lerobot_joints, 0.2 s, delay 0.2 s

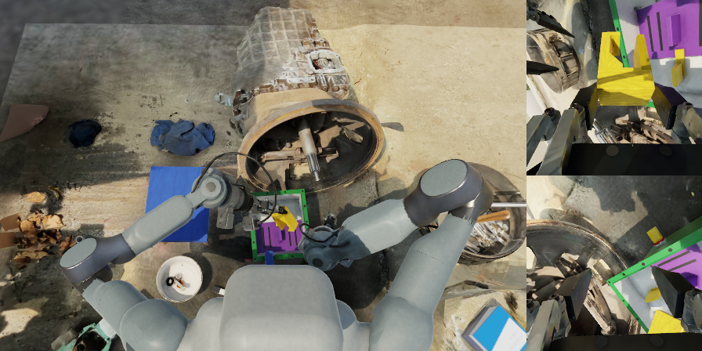R joints 37 61 -112 128 -65 24 -65, 366 -158 289, 47 -12 -87, -72 51 -46, 66. L joints 19 -45 35 -102 49 -43 36, 400 -17 302, 3 -66 -75, 17 74 -65, 52. Camera 7 17 1583, 38 1 -93, 2 -100 -1
{"right_j1.pos": 37.4, "right_j2.pos": 61.1, "right_j3.pos": -112.3, "right_j4.pos": 128.3, "right_j5.pos": -65.5, "right_j6.pos": 23.7, "right_j7.pos": -65.1, "right_grip.pos": 65, "left_j1.pos": 19.4, "left_j2.pos": -44.6, "left_j3.pos": 35.5, "left_j4.pos": -102.0, "left_j5.pos": 48.7, "left_j6.pos": -43.3, "left_j7.pos": 35.6, "left_grip.pos": 51}

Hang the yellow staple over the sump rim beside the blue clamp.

{"right_j1.pos": 37.4, "right_j2.pos": 61.1, "right_j3.pos": -112.3, "right_j4.pos": 128.3, "right_j5.pos": -65.5, "right_j6.pos": 23.7, "right_j7.pos": -65.1, "right_grip.pos": 66, "left_j1.pos": 15.5, "left_j2.pos": -39.7, "left_j3.pos": 42.2, "left_j4.pos": -108.4, "left_j5.pos": 67.3, "left_j6.pos": -44.6, "left_j7.pos": 22.4, "left_grip.pos": 11}
